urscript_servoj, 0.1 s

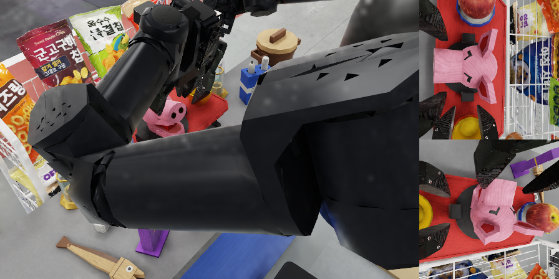R joints -58 -46 67 -88 -19 30 61, 497 -122 124, 1 57 -82, 100 -3 -1, 45. L joints -66 18 -76 -94 137 19 90, 465 -36 167, 30 0 -95, -2 -100 -1, 84. Camera -13 426 726, 44 -55 -71, -78 -62 0
servoj([-1.0184, -0.8031, 1.1714, -1.5445, -0.3397, 0.5158, 1.0615]) # right
rq_move(132) # right
servoj([-1.1554, 0.3186, -1.3330, -1.6412, 2.3853, 0.3293, 1.5664]) # left
rq_move(25) # left

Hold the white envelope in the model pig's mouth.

servoj([-1.0069, -0.9525, 1.1404, -1.6918, -0.3824, 0.5623, 1.0561]) # right
rq_move(23) # right
servoj([-1.2915, 0.3544, -1.4323, -1.7377, 2.5023, 0.2249, 1.5700]) # left
